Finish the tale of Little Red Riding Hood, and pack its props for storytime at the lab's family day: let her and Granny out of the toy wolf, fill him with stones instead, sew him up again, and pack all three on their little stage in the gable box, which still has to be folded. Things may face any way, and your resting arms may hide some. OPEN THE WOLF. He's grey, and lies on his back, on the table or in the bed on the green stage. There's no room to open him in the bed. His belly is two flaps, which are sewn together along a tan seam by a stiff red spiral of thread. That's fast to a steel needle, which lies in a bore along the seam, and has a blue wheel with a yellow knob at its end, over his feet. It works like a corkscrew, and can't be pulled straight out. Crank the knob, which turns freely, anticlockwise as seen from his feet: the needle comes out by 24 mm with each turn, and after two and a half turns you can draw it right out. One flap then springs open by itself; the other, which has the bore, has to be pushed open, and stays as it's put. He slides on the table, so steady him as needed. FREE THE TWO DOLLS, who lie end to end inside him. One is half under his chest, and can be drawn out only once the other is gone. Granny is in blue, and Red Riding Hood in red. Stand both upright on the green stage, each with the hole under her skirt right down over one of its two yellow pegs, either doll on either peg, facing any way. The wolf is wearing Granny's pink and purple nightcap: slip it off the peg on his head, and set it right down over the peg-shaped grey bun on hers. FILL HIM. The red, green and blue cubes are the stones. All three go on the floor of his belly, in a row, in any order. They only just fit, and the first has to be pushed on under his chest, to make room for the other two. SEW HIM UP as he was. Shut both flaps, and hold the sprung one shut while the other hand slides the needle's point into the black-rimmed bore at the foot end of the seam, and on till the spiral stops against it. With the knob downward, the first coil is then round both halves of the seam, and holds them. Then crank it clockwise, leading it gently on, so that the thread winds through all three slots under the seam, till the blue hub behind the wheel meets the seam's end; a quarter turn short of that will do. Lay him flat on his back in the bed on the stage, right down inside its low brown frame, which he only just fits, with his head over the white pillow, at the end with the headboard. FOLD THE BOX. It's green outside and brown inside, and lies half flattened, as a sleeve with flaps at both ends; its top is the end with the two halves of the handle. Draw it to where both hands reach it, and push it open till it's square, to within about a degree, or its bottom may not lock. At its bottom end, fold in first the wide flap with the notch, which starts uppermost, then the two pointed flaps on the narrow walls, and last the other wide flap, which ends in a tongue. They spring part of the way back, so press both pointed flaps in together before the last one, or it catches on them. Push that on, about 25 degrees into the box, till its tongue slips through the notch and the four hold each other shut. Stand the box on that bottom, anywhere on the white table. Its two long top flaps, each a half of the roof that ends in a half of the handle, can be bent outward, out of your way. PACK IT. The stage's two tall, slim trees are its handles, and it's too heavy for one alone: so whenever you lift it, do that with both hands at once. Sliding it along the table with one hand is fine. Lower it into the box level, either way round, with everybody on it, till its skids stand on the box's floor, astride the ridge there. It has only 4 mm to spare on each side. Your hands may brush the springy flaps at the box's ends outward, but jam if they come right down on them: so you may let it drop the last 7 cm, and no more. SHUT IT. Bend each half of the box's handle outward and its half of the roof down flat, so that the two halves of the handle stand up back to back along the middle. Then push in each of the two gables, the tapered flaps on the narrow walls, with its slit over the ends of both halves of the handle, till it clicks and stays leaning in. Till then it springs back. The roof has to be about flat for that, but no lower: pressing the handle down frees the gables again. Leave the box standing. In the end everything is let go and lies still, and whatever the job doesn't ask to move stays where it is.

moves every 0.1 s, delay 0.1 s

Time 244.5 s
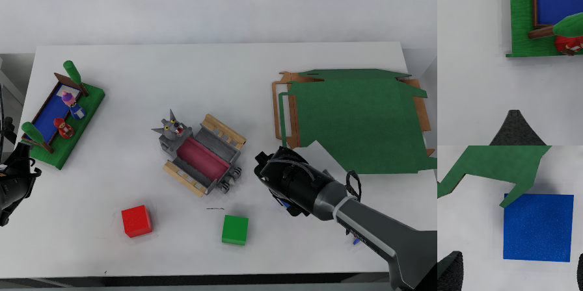C565 R534697319514596523563509423075 L413677319490587548534458584000

R510492498500500496500 L501503500
R510492498500500496500 L502503500
R510492499501500496500 L502503499
R511492499501501496500 L502503500
R510492498501501496500 L502503500
R510492498500500496500 L502503500
R510492499501500496500 L501503500
R510492499501500496500 L501503499
R510493498500500496500 L502503499
R509494497500500496500 L501502499
R509493497500500496500 L501502500
R509493498500500496500 L501502500
R509493498500500496500 L501502500
R509493498500500496500 L501502500
R509493498500500496500 L501502500
R509493498501500496500
R509492498501500497500
R509492498501500497500
